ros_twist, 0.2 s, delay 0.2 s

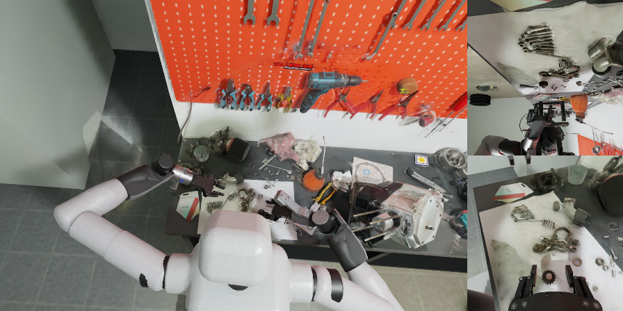R 316 -106 92, 35 72 -60, 90 -44 0, 45. L 341 86 177, -8 -86 -51, 100 -9 0, 22. Camera -95 19 1207, 51 2 -86, 7 -100 1

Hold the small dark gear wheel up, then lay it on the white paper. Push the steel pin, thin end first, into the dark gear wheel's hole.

right_twist: {linear: {x: 0.000, y: 0.003, z: 0.002}, angular: {x: 0.01, y: -0.01, z: 0.01}}
right_gripper: {position: 0.045}
left_twist: {linear: {x: 0.000, y: 0.000, z: 0.000}, angular: {x: 0.00, y: 0.00, z: 0.00}}
left_gripper: {position: 0.023}
